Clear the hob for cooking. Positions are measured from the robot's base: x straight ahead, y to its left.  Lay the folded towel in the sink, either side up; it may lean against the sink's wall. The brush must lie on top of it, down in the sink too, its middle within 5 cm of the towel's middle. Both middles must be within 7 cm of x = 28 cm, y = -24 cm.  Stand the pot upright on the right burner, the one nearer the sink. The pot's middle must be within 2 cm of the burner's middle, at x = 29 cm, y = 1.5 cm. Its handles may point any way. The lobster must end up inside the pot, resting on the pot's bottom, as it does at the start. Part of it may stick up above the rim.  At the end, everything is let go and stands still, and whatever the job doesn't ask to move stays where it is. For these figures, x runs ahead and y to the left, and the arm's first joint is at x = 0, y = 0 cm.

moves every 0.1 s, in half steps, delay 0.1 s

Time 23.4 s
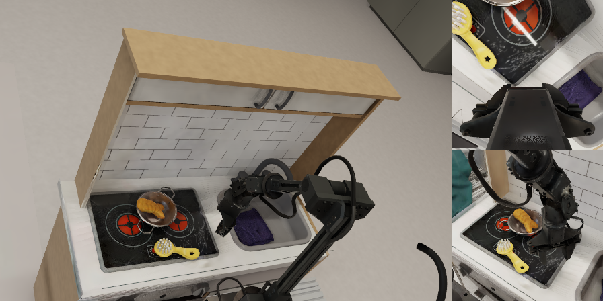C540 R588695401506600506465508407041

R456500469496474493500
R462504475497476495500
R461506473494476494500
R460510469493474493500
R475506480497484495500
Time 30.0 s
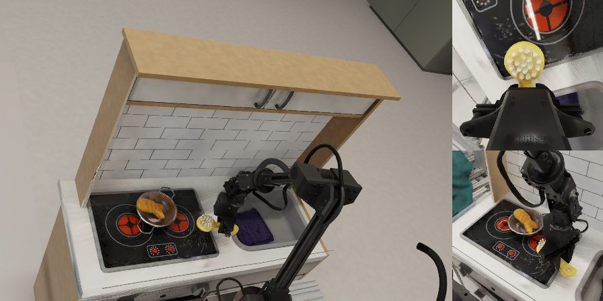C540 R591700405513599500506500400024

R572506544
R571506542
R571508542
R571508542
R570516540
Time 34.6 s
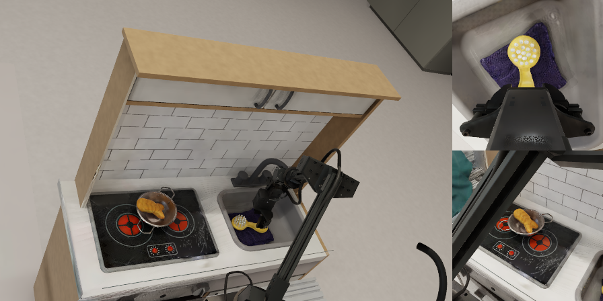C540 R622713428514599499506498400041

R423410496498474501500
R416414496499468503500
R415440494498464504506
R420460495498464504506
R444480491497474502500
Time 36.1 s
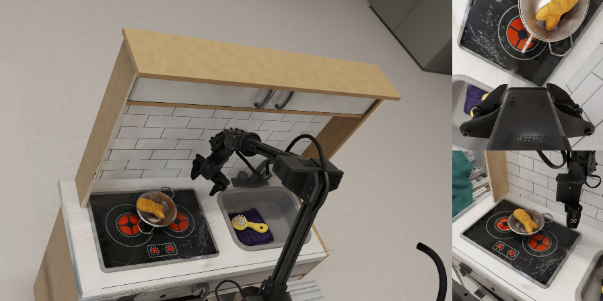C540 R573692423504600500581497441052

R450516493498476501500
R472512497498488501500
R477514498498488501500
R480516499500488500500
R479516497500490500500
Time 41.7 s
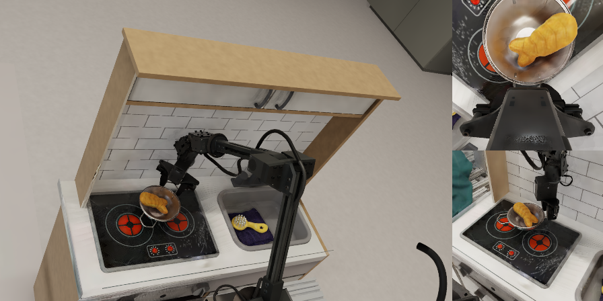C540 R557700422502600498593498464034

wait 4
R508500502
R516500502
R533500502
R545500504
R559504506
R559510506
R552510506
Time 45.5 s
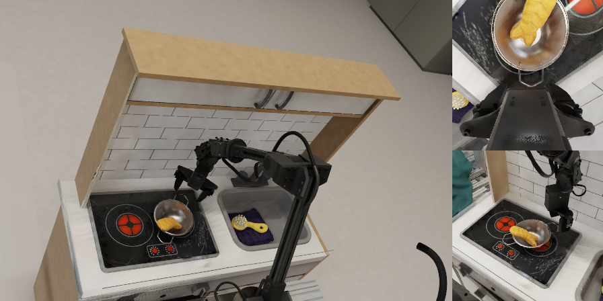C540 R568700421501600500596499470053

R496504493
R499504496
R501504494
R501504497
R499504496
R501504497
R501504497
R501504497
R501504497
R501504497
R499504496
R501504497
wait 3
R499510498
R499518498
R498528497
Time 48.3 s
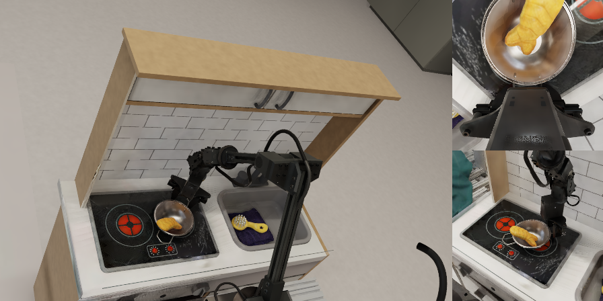C540 R567706420501600499596499472034

R500496500
R500488500
R500482500
R500480500
R500482500
R499488503
R500494500
R498494501
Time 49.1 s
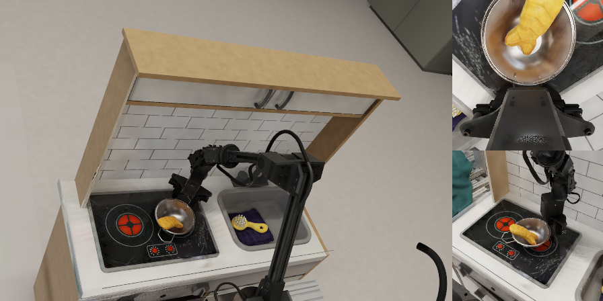C540 R567705419501600499596499472034

R498494501
R498494501
R501494502
R501494502
R499494503
R500496500
hold
R499496503
R499496503
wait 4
R503498505
R508498509
R517500518
R520500523
R521502525
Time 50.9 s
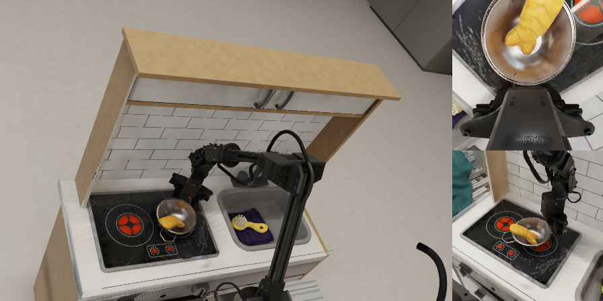C540 R567704420501600498597499474034

R521508517
R516514513
R515516512
R513514513
R511512509
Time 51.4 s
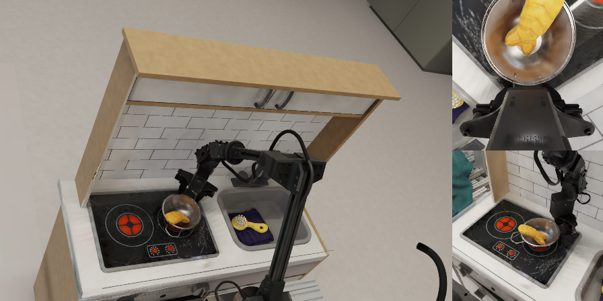C540 R570705424501600498596499473034

R507514507
R505518504
R504514502
R504508502500500500520
R503506505502500499520
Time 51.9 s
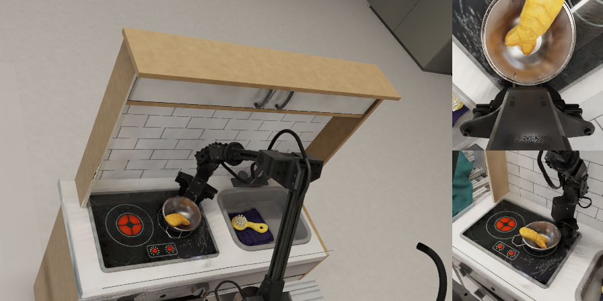C540 R571707424501600497596498473035

R503506505502500499518
R503504505
R502504503
R503506505
R503506505
R502504503
R502504503
R503506505
R503506505
R502504503
R502504503
R503506505
R503506505
R503504505
R503504505
R503506505
R503506505
R502504503
R502504503
R503496505
R503486505
R504460499
R507436496
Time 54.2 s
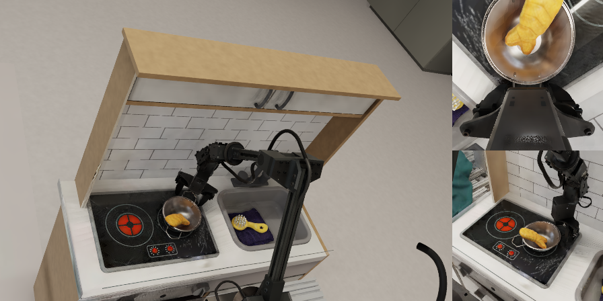C540 R571705424501600497596498473053

R509424489
R512426482
R513448484
R509466489
R507486493
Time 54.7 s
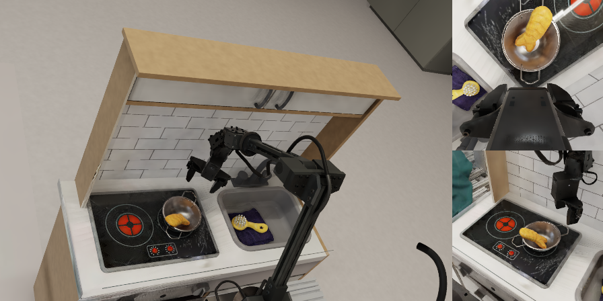C540 R572689422500600499596500473053

R506498498
R504504499
R504504499
R504504499
R504504499
R504504499
R504504499
R504504499
R504504499
R504502499
hold
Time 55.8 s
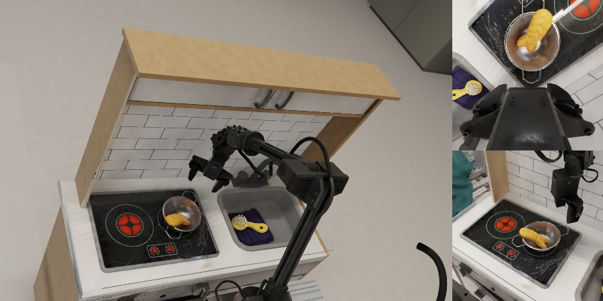C540 R572688421500600499596500472053

hold
hold
hold
hold
hold
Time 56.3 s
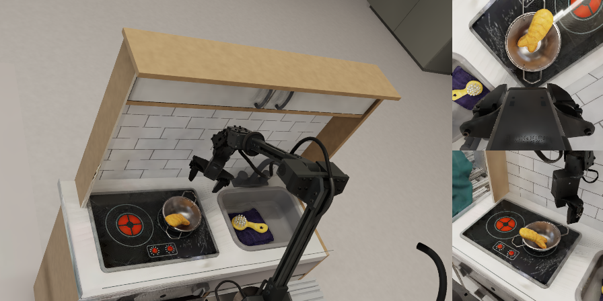C540 R572688421500600499596500472053

hold
hold
hold
hold
hold
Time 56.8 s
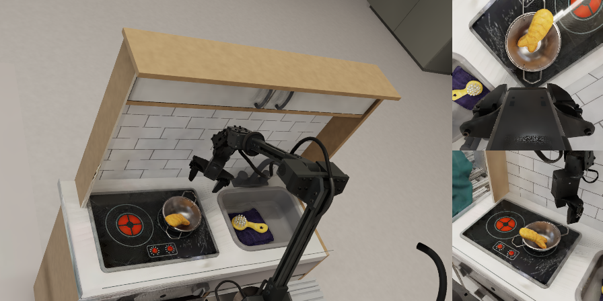C540 R572688421500600499596500472053

hold
hold
hold
hold
hold
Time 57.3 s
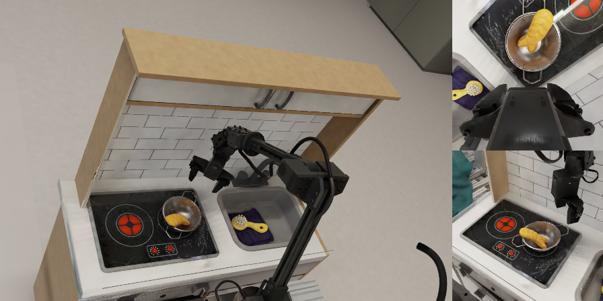C540 R572688421500600499596500472053

done
